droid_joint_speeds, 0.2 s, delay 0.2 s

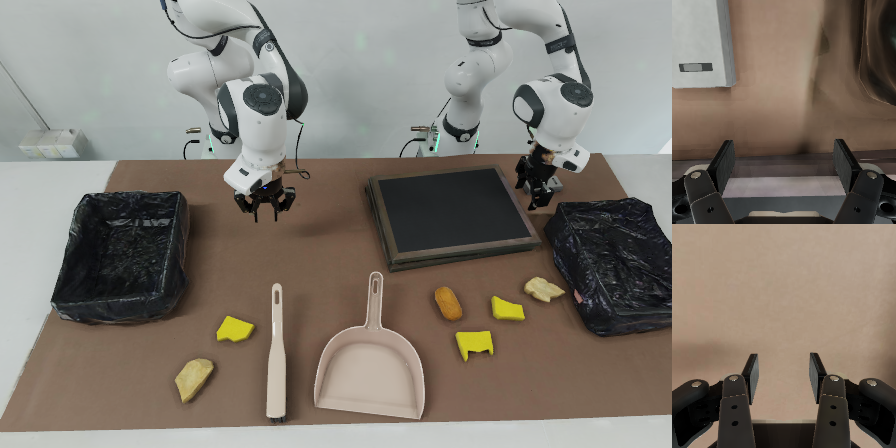R joints 20 1 3 -120 -8 119 21, 500 -214 136, 1 -12 -99, 12 -99 12, 44. L joints 35 -21 -29 -156 -11 139 -77, 380 500 48, 1 6 -100, 99 11 1, 80. Camera 1092 -55 889, -60 1 -80, 2 100 0

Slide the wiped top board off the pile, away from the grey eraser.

[0.00, 0.00, 0.00, 0.00, 0.00, 0.00, 0.00, 0.50, 0.00, 0.01, 0.00, 0.00, 0.00, 0.00, 0.00, 0.09]
